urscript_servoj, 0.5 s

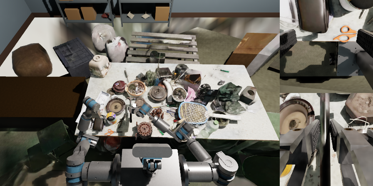R joints 158 -112 -139 -51 20 75 56, 582 135 108, 59 25 -77, 8 -96 -26, 18. L joints -123 -80 110 -116 -31 140 -37, 417 395 148, 1 0 -100, -1 -100 0, 93. Camera -113 42 1372, 56 1 -83, 1 -100 -1
servoj([2.7614, -1.9584, -2.4289, -0.8852, 0.3415, 1.3173, 0.9708]) # right
rq_move(207) # right
servoj([-2.1430, -1.3929, 1.9265, -2.0218, -0.5386, 2.4461, -0.6397]) # left
rq_move(1) # left

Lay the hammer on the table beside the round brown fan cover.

servoj([2.7948, -1.9739, -2.5314, -0.7201, 0.4374, 1.1374, 1.0717]) # right
rq_move(255) # right
